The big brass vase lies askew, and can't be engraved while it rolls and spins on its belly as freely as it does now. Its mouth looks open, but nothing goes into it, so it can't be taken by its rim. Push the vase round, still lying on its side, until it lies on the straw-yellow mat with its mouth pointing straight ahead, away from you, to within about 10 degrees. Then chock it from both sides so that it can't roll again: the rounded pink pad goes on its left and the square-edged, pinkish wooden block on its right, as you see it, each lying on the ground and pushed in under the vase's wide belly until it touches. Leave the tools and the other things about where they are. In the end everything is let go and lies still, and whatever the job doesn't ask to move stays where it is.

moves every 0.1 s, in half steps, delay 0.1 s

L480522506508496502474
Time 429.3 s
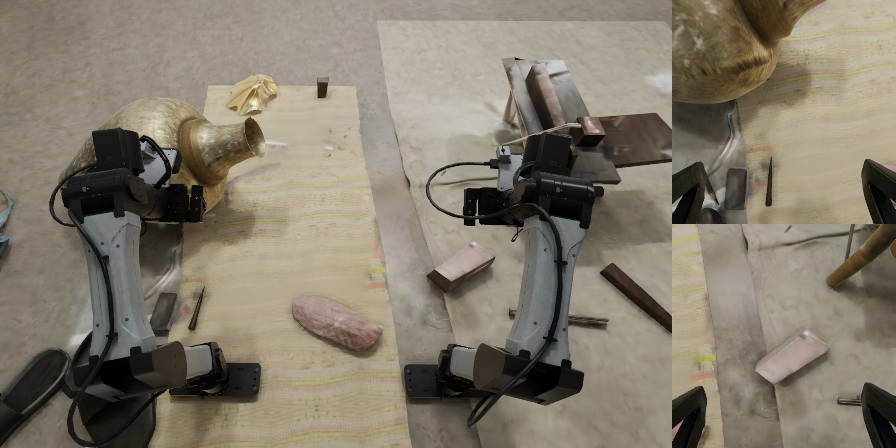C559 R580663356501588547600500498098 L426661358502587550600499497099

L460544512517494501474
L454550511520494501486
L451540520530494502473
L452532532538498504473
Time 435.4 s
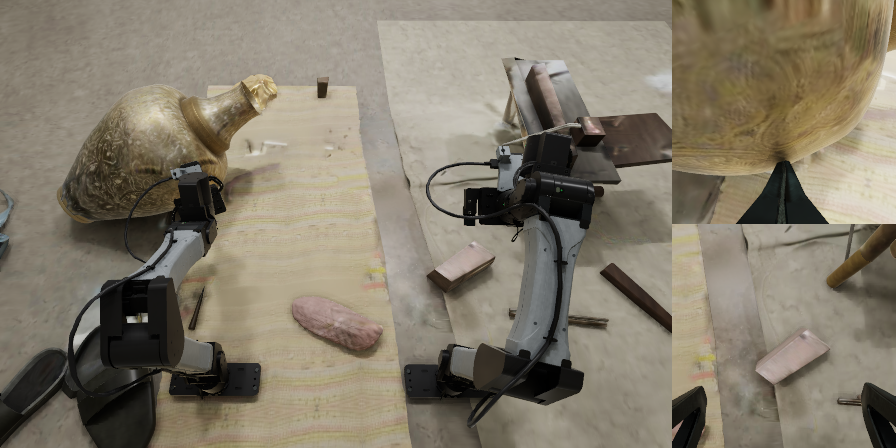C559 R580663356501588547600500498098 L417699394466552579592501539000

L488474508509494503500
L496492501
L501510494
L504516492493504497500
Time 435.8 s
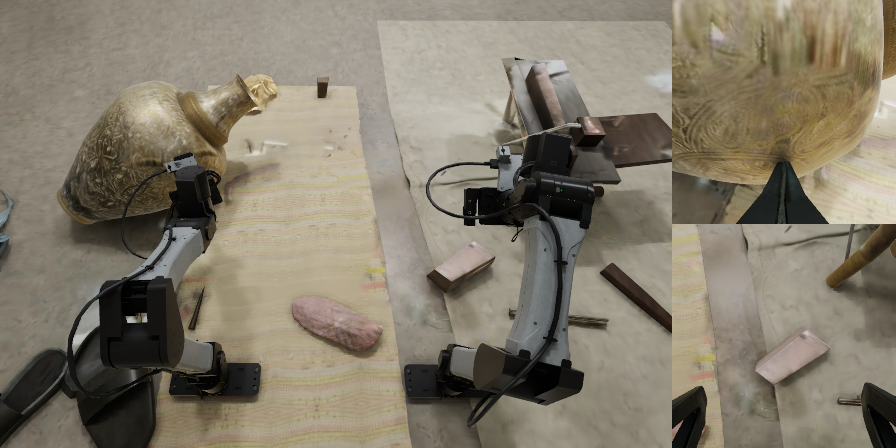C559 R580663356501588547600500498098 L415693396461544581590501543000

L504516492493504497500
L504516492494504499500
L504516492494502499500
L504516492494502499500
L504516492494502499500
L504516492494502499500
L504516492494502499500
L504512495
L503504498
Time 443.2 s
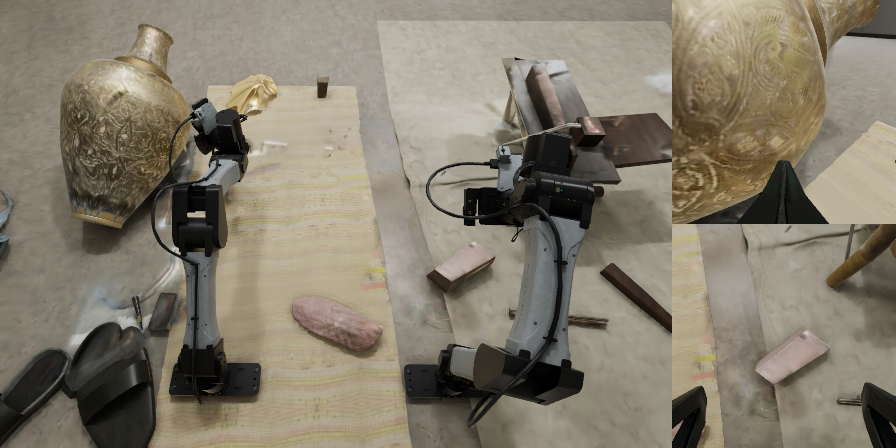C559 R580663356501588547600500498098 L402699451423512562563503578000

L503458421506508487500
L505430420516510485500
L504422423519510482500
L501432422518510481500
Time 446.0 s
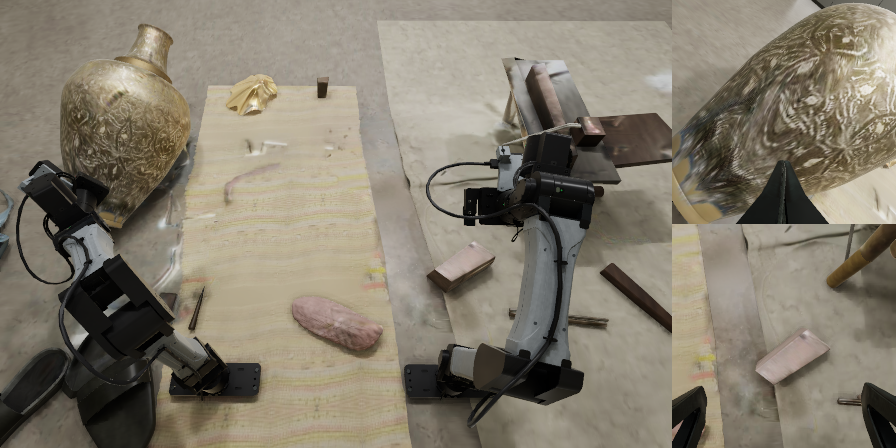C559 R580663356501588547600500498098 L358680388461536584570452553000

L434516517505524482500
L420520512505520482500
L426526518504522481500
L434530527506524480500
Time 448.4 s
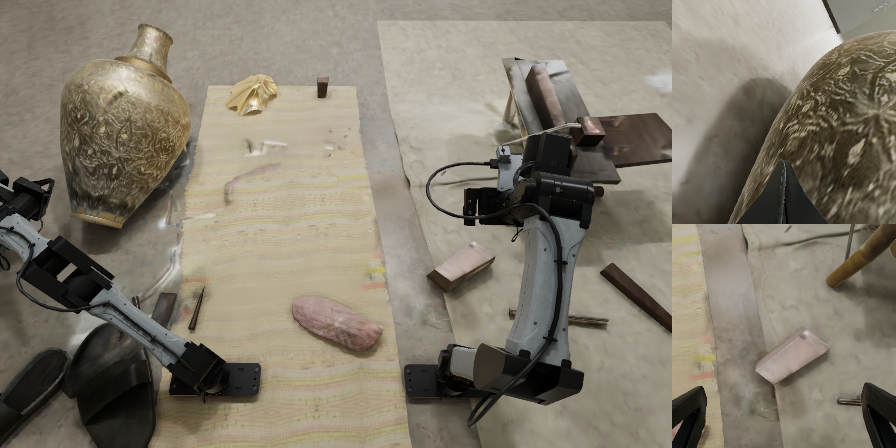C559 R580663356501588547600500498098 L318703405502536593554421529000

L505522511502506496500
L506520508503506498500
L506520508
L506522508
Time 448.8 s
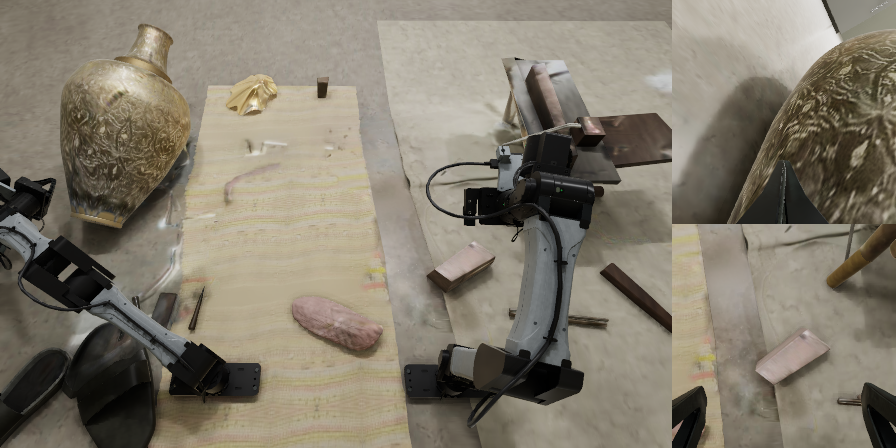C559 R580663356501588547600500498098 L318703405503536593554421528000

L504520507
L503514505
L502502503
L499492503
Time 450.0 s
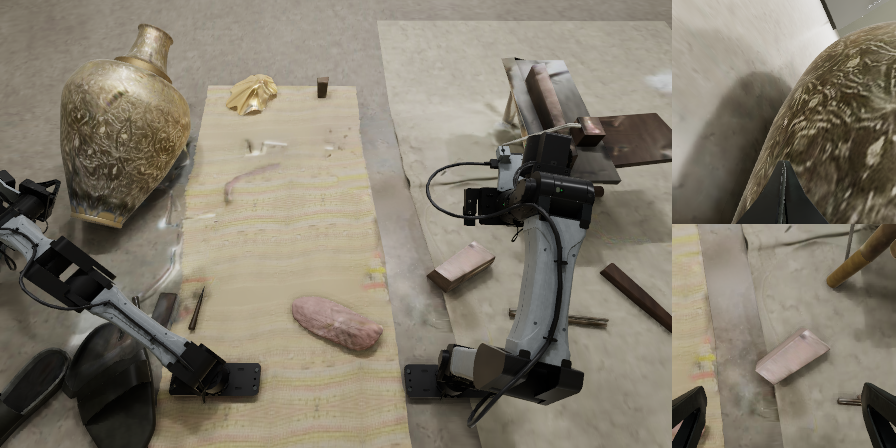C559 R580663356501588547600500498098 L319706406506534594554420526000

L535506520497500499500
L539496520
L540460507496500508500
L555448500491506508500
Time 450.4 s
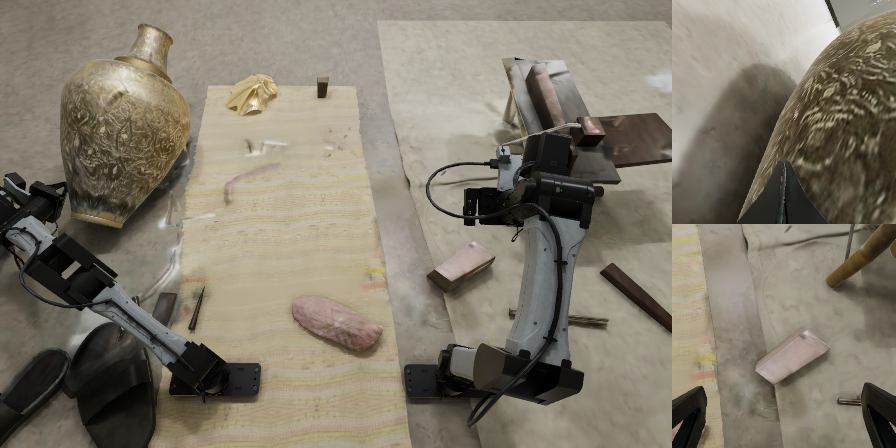C559 R580663356501588547600500498098 L321711408505536593553420528000

L572440496489512509500
L585438494489516509500
L595444492488520508500
L604452491486522504500
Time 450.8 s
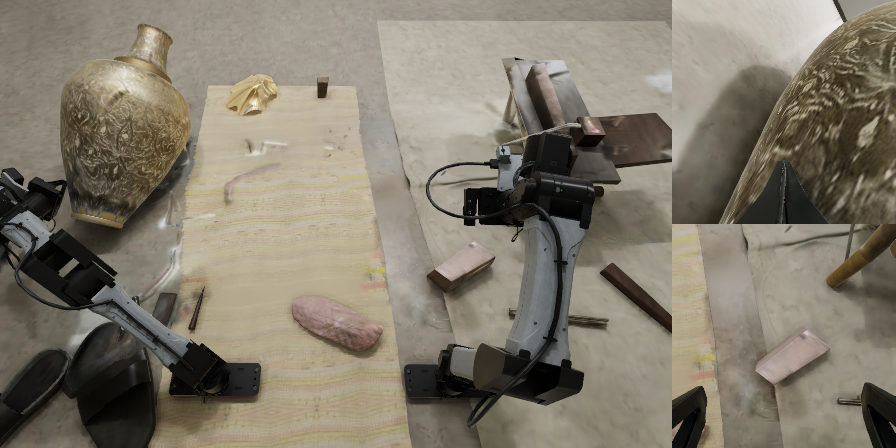C559 R580663356501588547600500498098 L324705405501540591559426532000

L613458493485524503500
L620464493484524501500
L624468492484526498500
L627472493484526498500
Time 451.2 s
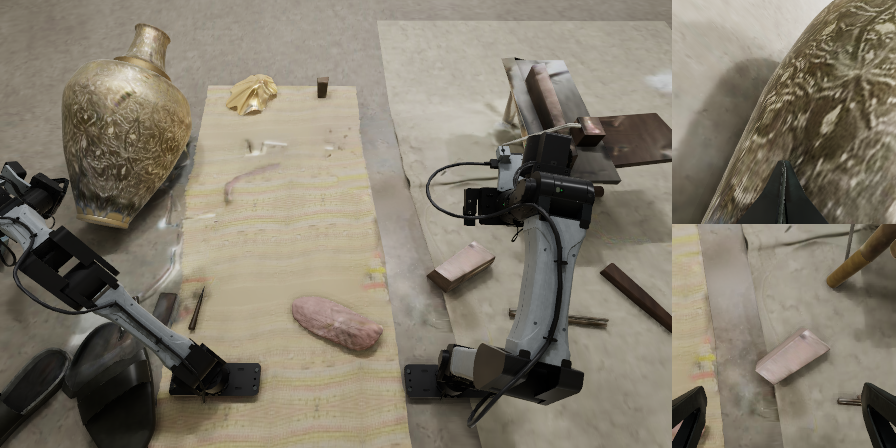C559 R580663356501588547600500498098 L331699402501546589565432534000

L624476492484524498500
L618482487484522498500
L613488483483520499500
L611494479483520499500
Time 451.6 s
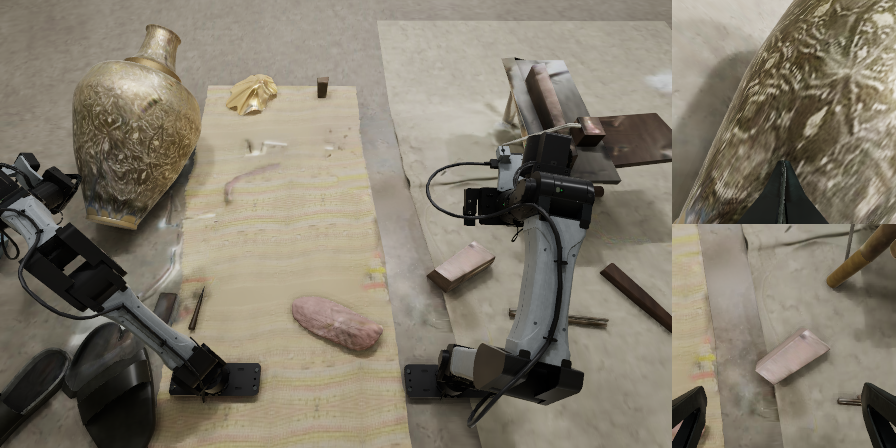C559 R580663356501588547600500498098 L343693400506551586571437532000

L587500483484514498500
L577504483484512498500
L569510481484510498500
L571510477483510497500
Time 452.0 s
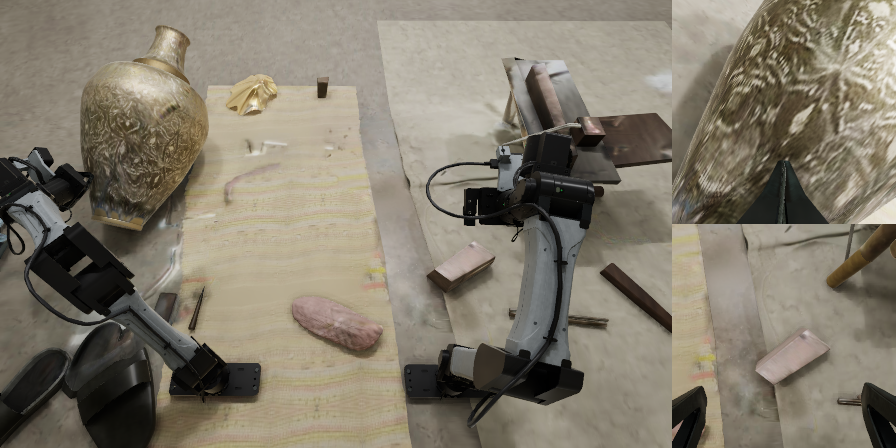C559 R580663356501588547600500498098 L352690399509554584575441530000

L566512480484508494500
L562514481484508494500
L554516481487506494500
L553518479487506494500
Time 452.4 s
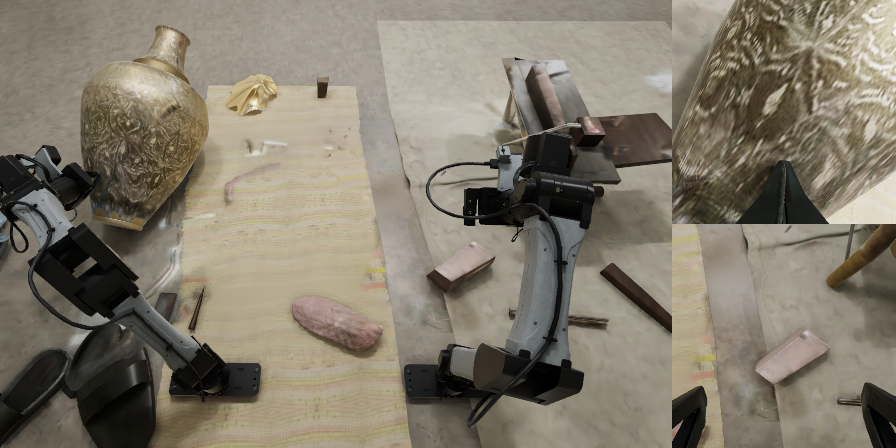C559 R580663356501588547600500498098 L357689398510556582577443530000

L553516479487506494500
L550516481485506495500
L550516481485506495500
L546514482487504494500
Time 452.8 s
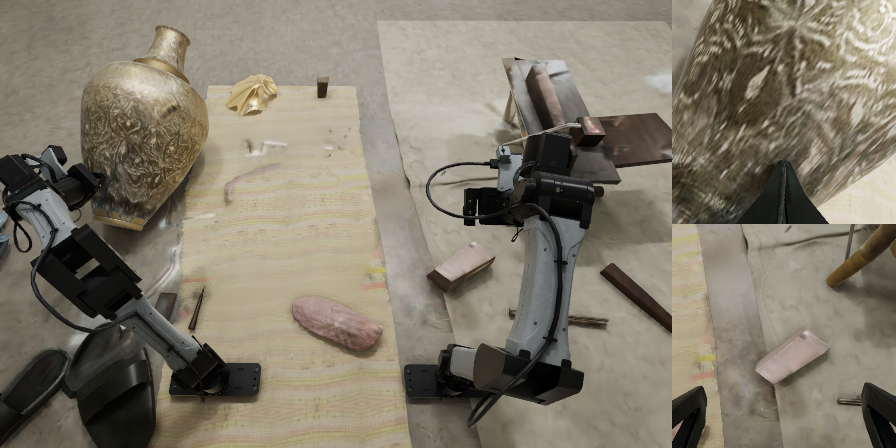C559 R580663356501588547600500498098 L361689397511558581578444529000

L540514481487504494500
L534514482488502493500
L528514484489502495500
L527514482489502495500
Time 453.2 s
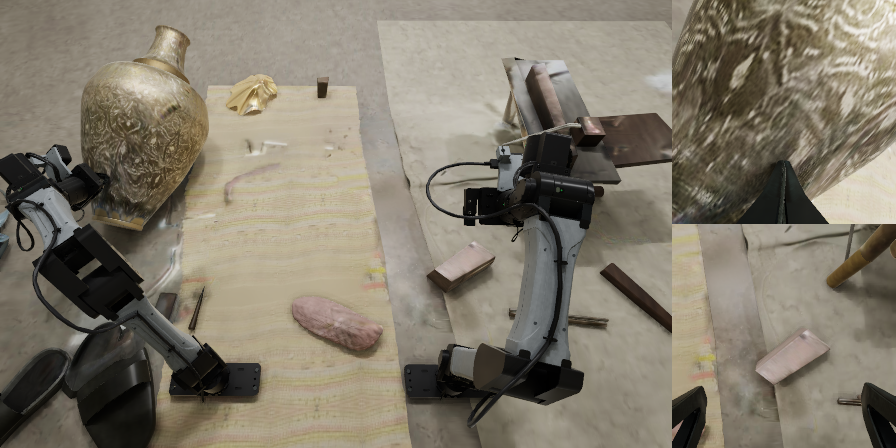C559 R580663356501588547600500498098 L363689397512559580578445529000

L527514482489502495500
L525514483489502495500
L522512486492500496500
L511508491493500497500
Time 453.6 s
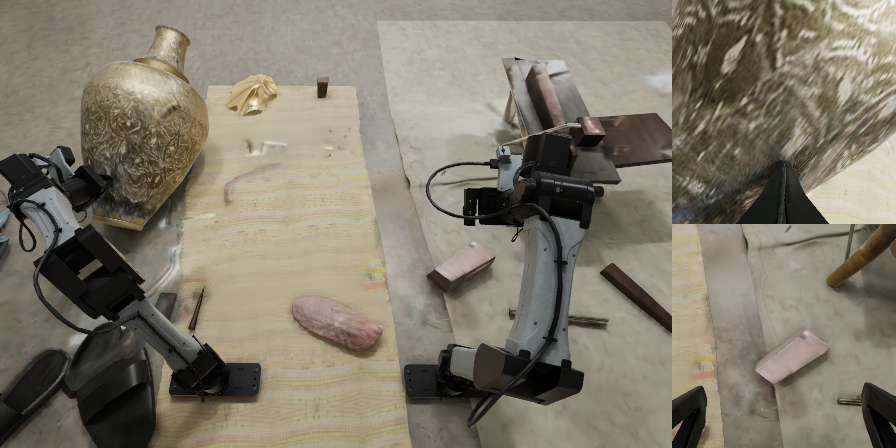C559 R580663356501588547600500498098 L365690396514561578578444530000

L503504493
L494500499
L491496501
L492494503
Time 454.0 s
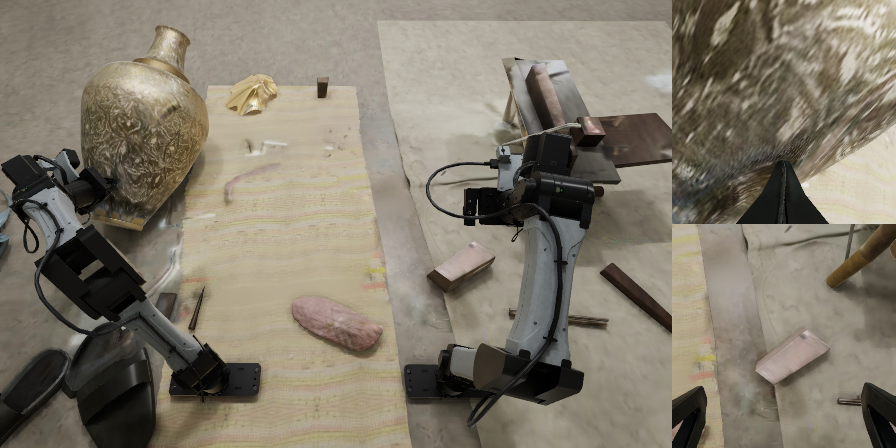C559 R580663356501588547600500498098 L367692395515563576577444531000

L492494503
L492494503
L492494503
L492494503
L492494503
L495496503
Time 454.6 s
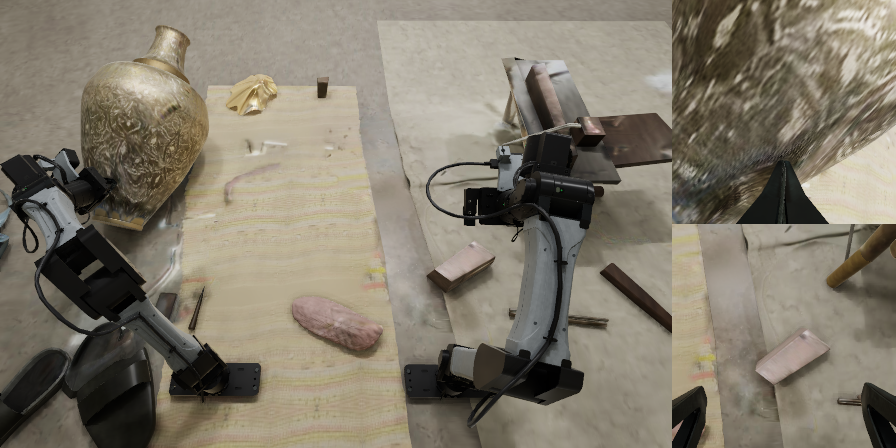C559 R580663356501588547600500498098 L367691395515563576577444531000

L497498502
hold
hold
L470490498507498488500
L445480496510496479500
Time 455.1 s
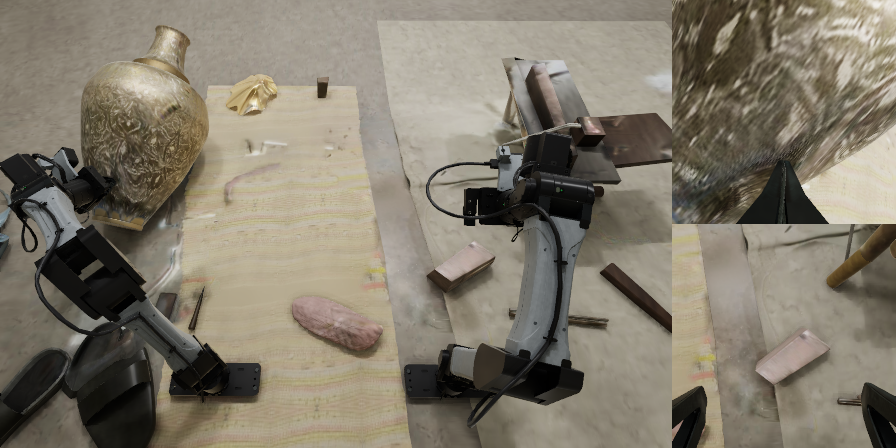C559 R580663356501588547600500498098 L366690395514563577577445531000

L435480492513496472500
L430498491513496462500
L436514497514498452500
L457518504512500456500
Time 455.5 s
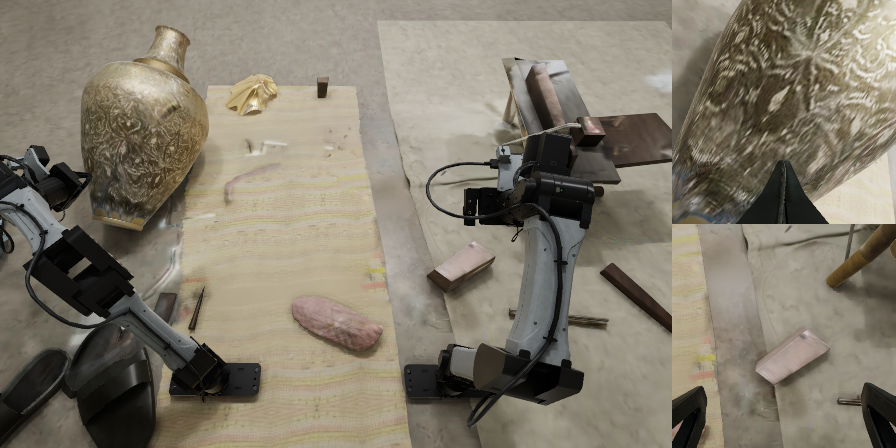C559 R580663356501588547600500498098 L353686395516555582572437529000

L463532513511500452500
L466538518514500448500
L472530519515500457500
L466542518515498454500
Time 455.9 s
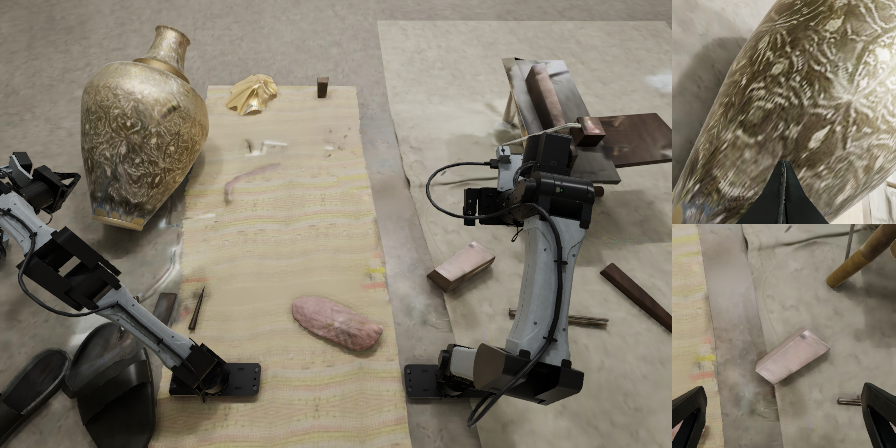C559 R580663356501588547600500498098 L344690399523546586559424525000

L458544523517496453500
L457532526518498462500
L457544529519496459500
L460550531520496453500
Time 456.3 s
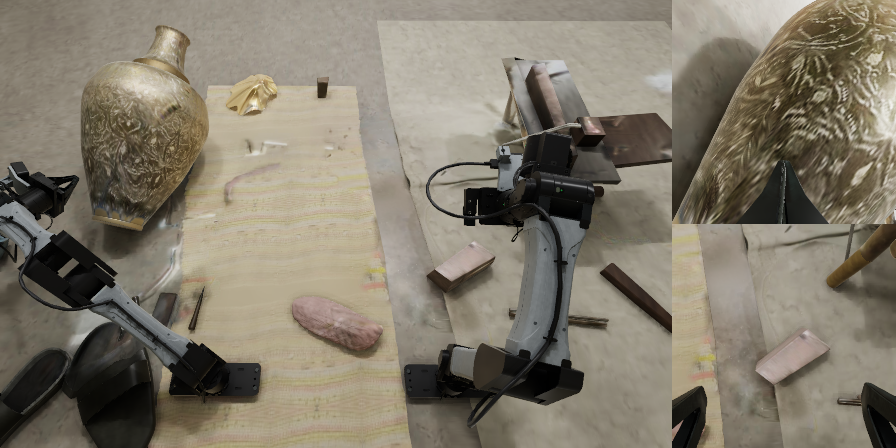C559 R580663356501588547600500498098 L338698403529536589544413521000

L472536523516498463500
L479546526517498467500
L485554532517498467500
L492542524515500476500
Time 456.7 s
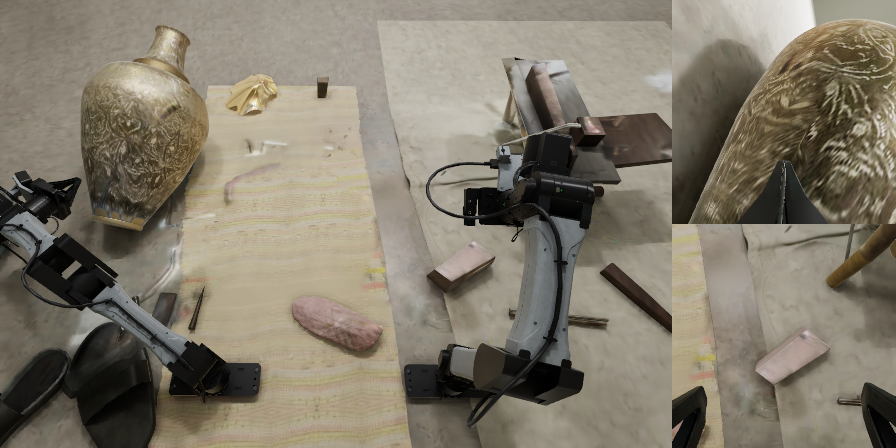C559 R580663356501588547600500498098 L333705407531525592528405516000

L501562531514500474500
L508576533512500471500
L512562528511502476500
L527544530506504484500
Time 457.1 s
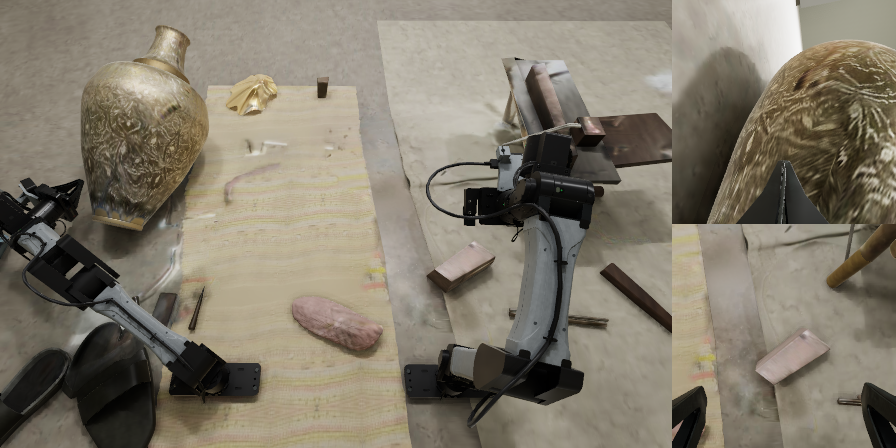C559 R580663356501588547600500498098 L331712411530515594516402511000

L540520528505504489500
L544496519502504499500
L544482512499504506500
L543456500497504517500
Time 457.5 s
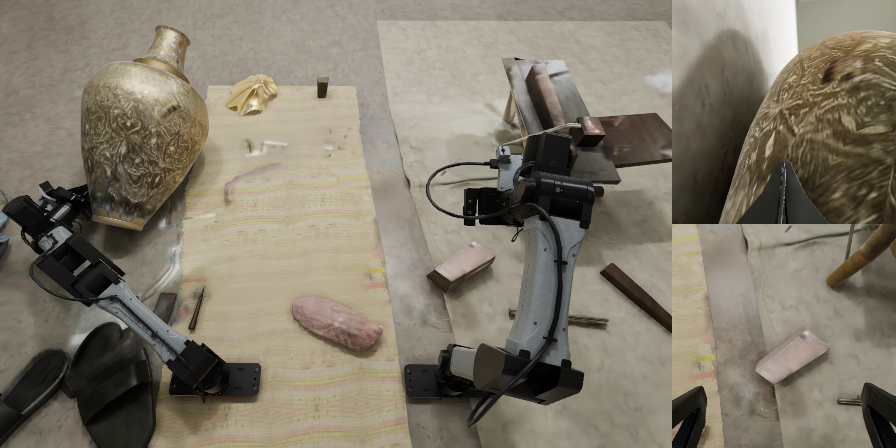C559 R580663356501588547600500498098 L336720415532513594510401510000

L549426494498506526500
L564414491495512529500
L575410491497516531500
L585418492495518529500
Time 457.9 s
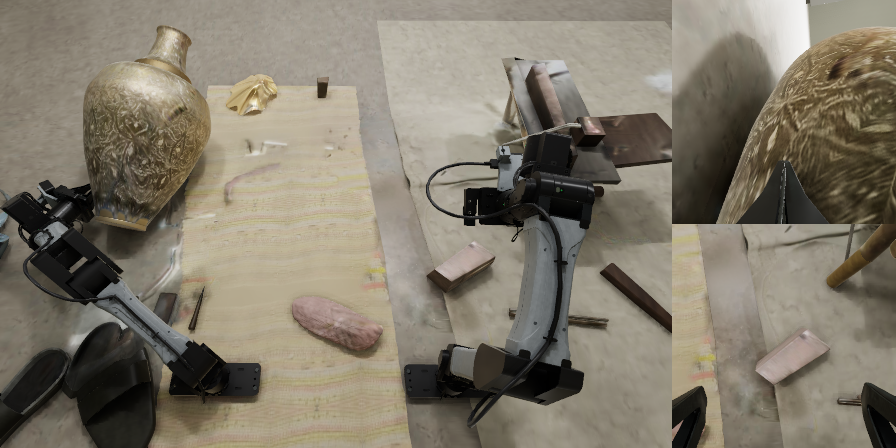C559 R580663356501588547600500498098 L338715412528521594519403516000

L592436490493516526500
L596446489492516524500
L598452488491516523500
L595456488490516521500
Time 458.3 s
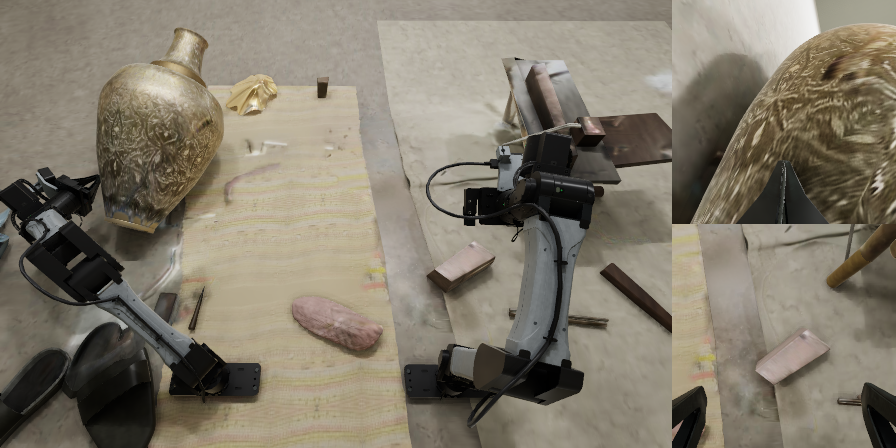C559 R580663356501588547600500498098 L346705410527529592534408519000

L595462485489516519500
L596466482488516518500
L597470479488514518500
L586482489491514508500
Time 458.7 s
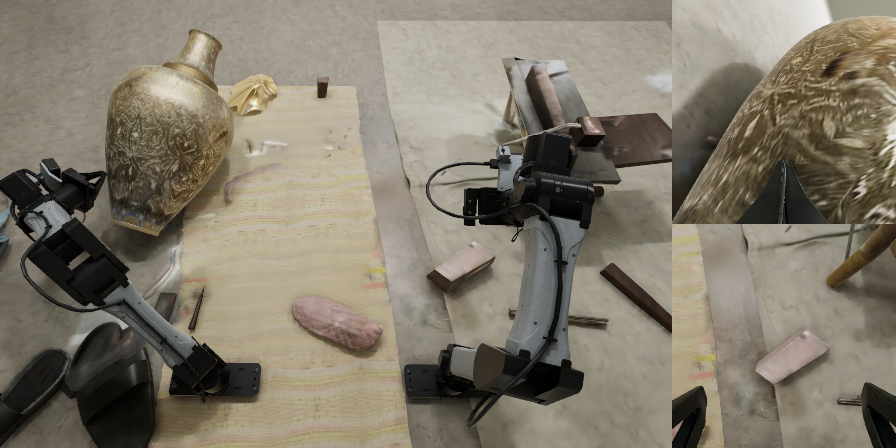C559 R580663356501588547600500498098 L353699407524537590547415522000

L592486490491516504500
L594490493491518501500
L597494491490518499500
L592498494492520496500
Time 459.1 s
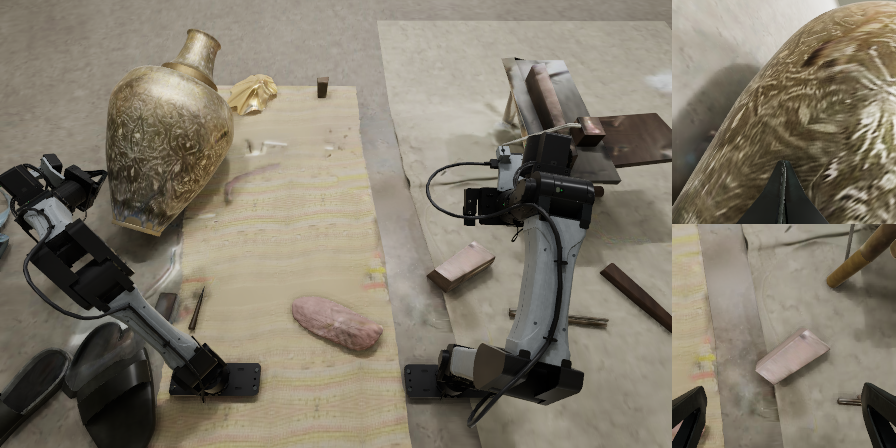C559 R580663356501588547600500498098 L357694405520542589556421525000

L593502496491520494500
L592506497492520491500
L595506495492520491500
L596506497491520489500
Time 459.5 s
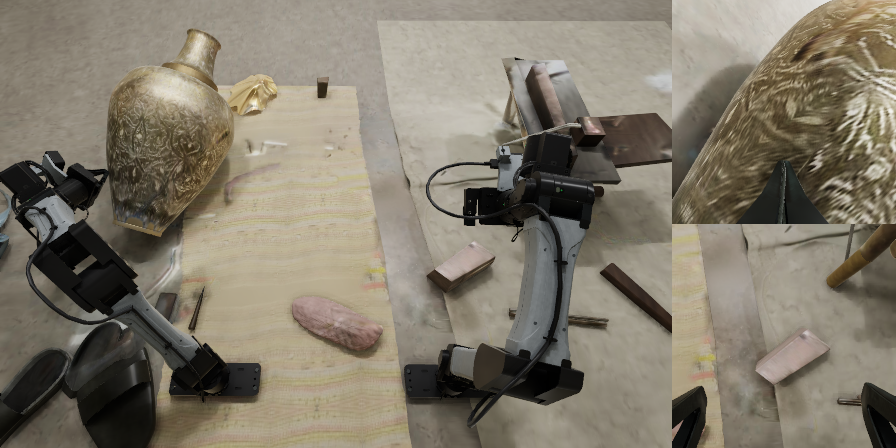C559 R580663356501588547600500498098 L359692404517544588560425526000

L596506497492520488500
L596508497492520488500
L596510497491520487500
L590512498493520486500
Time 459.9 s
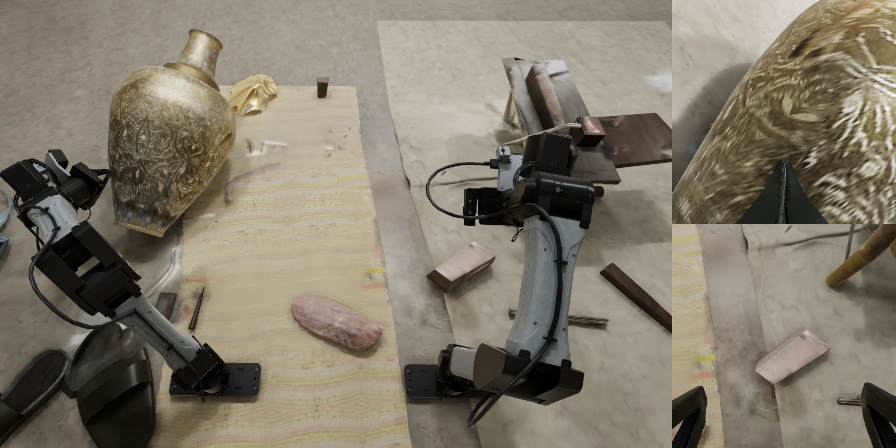C559 R580663356501588547600500498098 L362691402516546587563427527000

L584516500492520484500
L580518502493520483500
L579518503493518483500
L579516503493518483500
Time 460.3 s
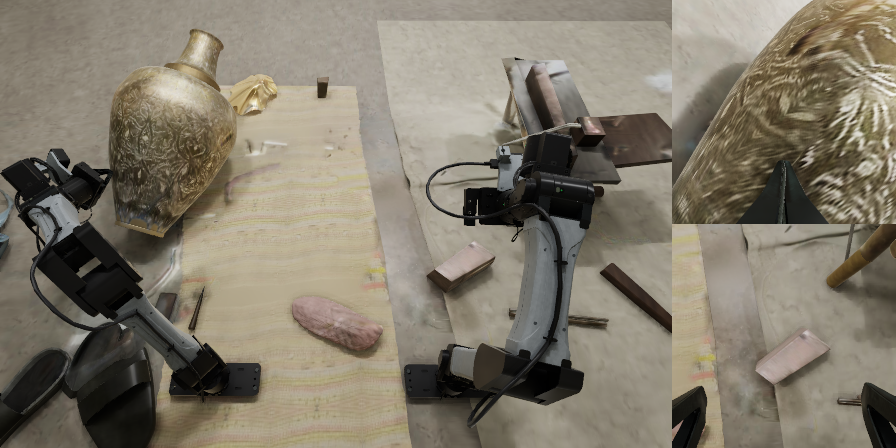C559 R580663356501588547600500498098 L363690402516547587564428527000

L579518503493518483500
L574516504493518483500
L564520506493516483500
L552524506493514483500
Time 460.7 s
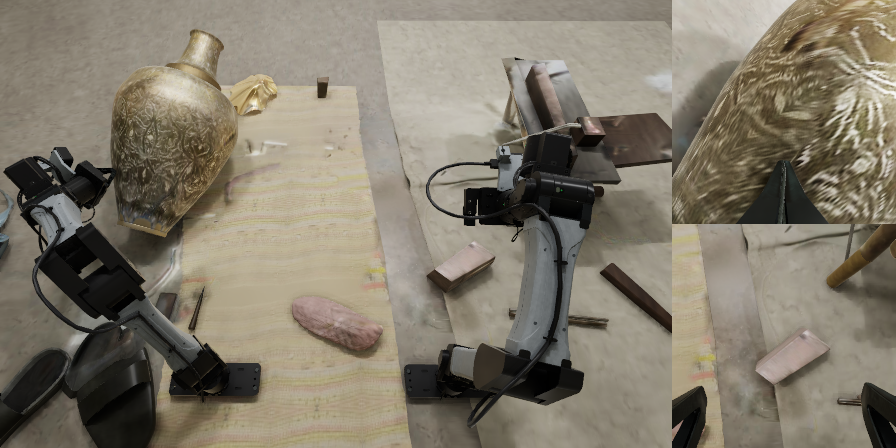C559 R580663356501588547600500498098 L367689402518547586564428526000

L537532505495510484500
L531534503495510484500
L531534503495508484500
L529534505495508484500
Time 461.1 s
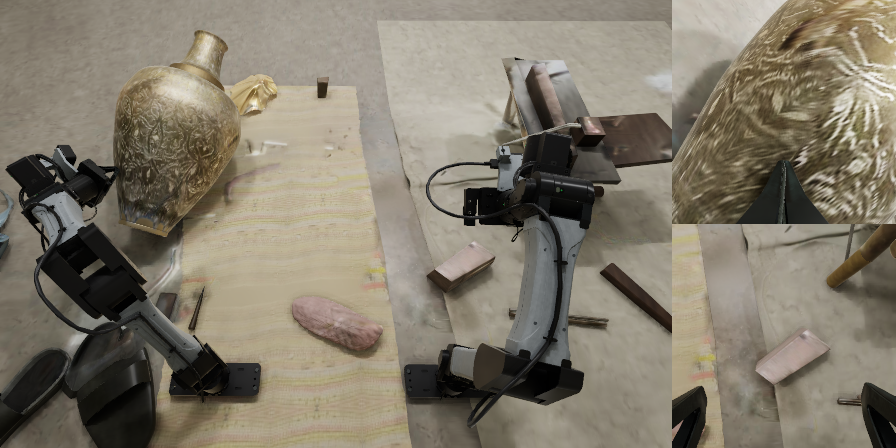C559 R580663356501588547600500498098 L369688402520547586564427525000

L531534503495510484500
L529534505493508486500
L529534505493508486500
L529534505495508484500
L529534505495508484500
L529534505493508486500
L529534505493508486500
L500500500500500500500
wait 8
L478508503502502484500
L456514505505506471500
L436528516509508458500
L419552520509504451500
L414574523505500449500
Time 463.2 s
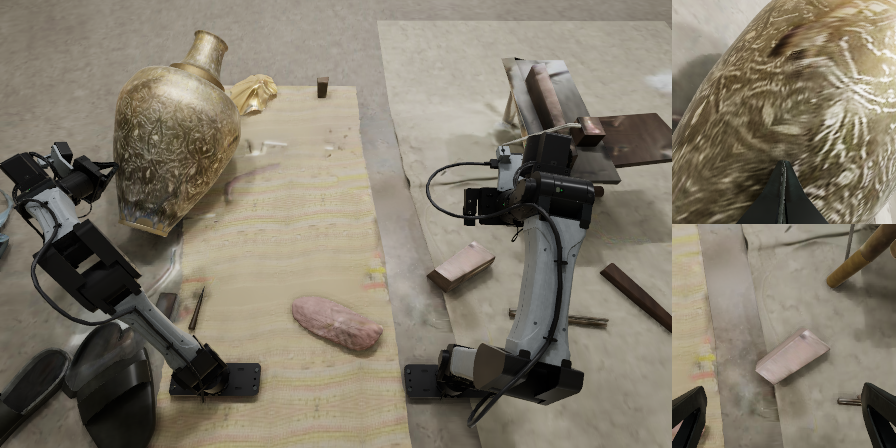C559 R580663356501588547600500498098 L367687405532540586556419517000

L418588528503496450500
L435580521497494463500
L450592526496496462500
L457606536494496458500
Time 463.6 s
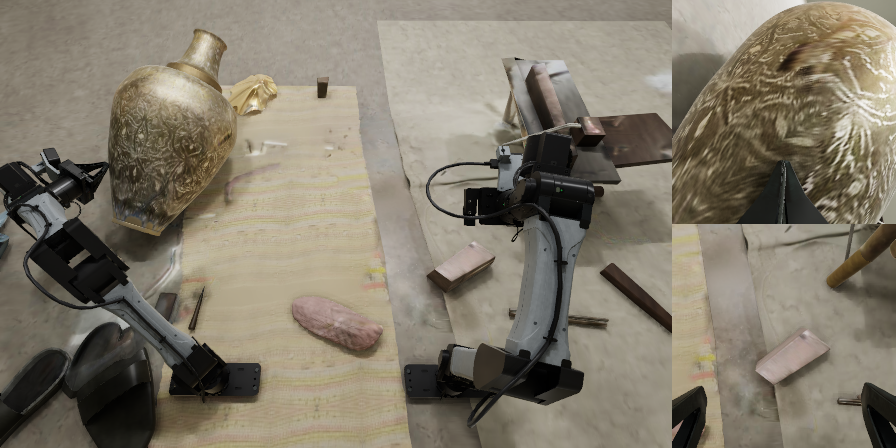C559 R580663356501588547600500498098 L358691409541526587540409509000

L466626546494498454500
L478642550491498451500
L496654553487500448500
L507646543483500456500
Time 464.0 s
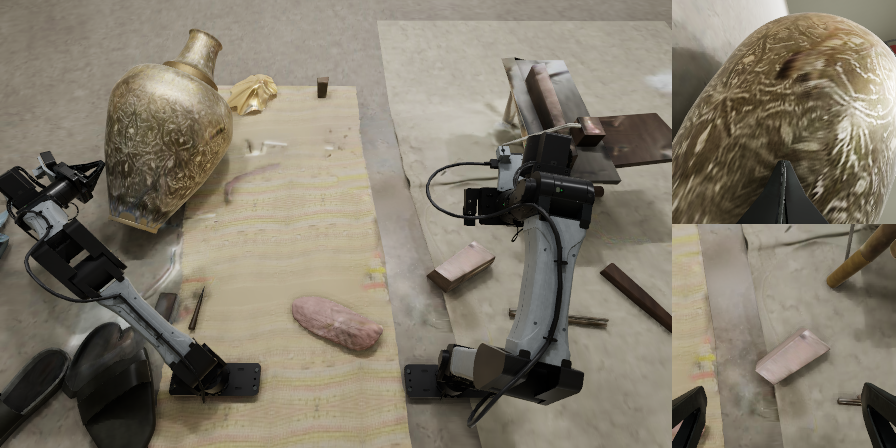C559 R580663356501588547600500498098 L352697414546514588526404501000

L520642544485504455500
L544604538489508464500
L564574535492510474500
L577536519496512486500
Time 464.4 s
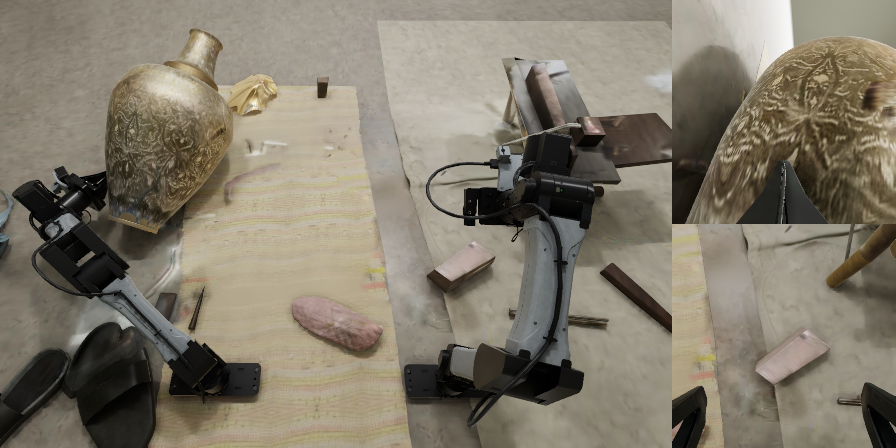C559 R580663356501588547600500498098 L349712418543511590510401508000

L586510510498518494500
L596482504501522502500
L603450499506526508500
L613440497508530512500
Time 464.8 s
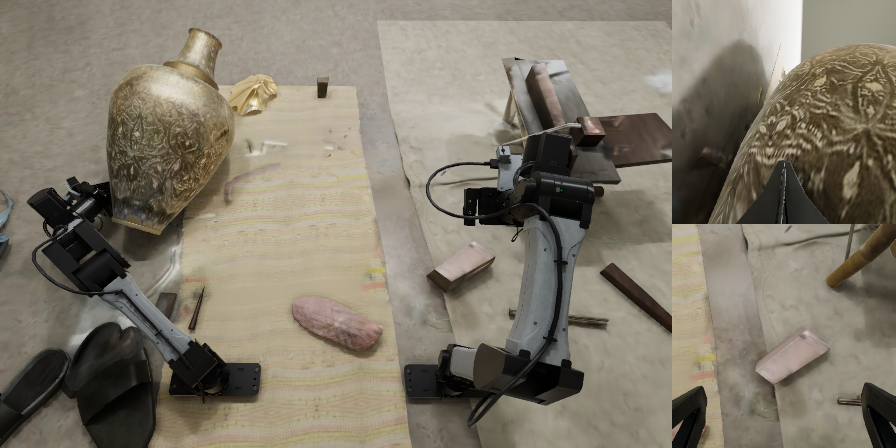C559 R580663356501588547600500498098 L353718417540515591505401514000

L618436501509532513500
L613434500510532515500
L608442493508532512500
L595446488506528513500
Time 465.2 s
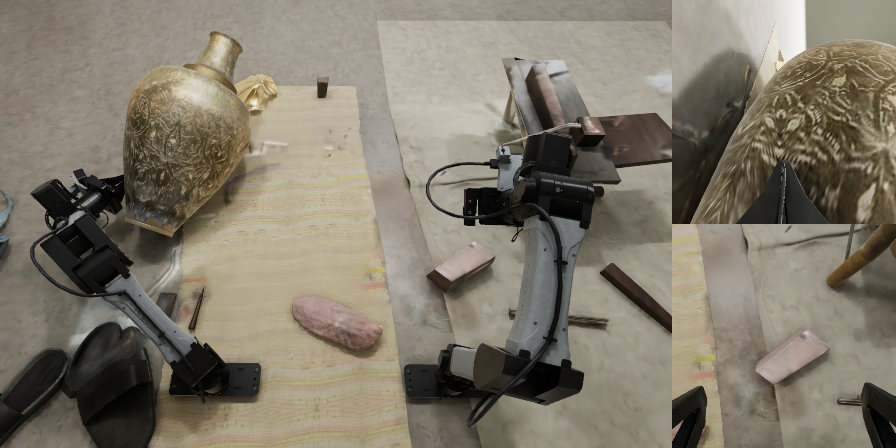C559 R580663356501588547600500498098 L364711416545518587513402514000

L572450479504520514500
L548456471503512515500
L523458466502504518500
L505458463503498522500
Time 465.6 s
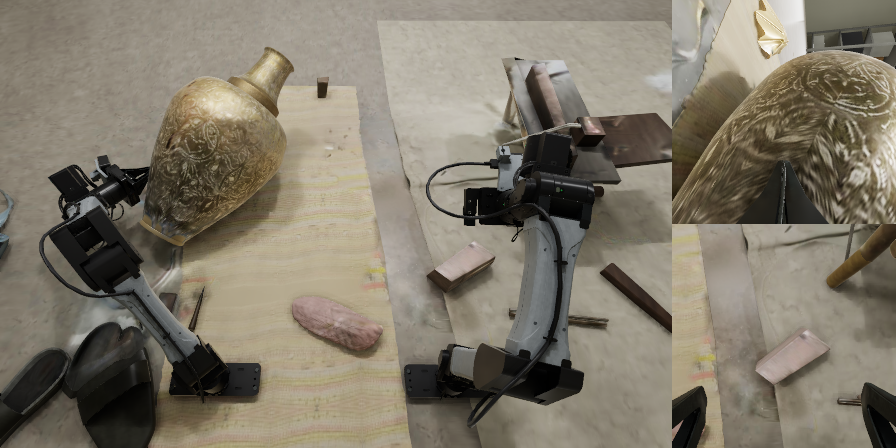C559 R580663356501588547600500498098 L383704415558520579518402511000

L492454462503496527500
L483448463505494530500
L484450465504492531500
L485454467505492533500
